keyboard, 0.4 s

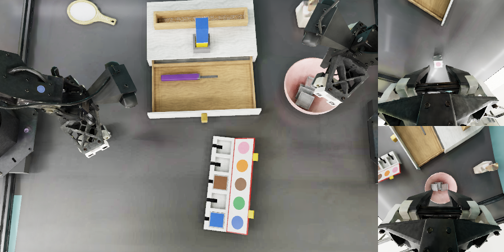R 243 685 274, -27 95 14, 48 0 88, 44. L -230 725 176, 0 100 0, 47 0 -88, 49. Camera 804, -3 97 24, 100 4 0

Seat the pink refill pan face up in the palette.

L> f12
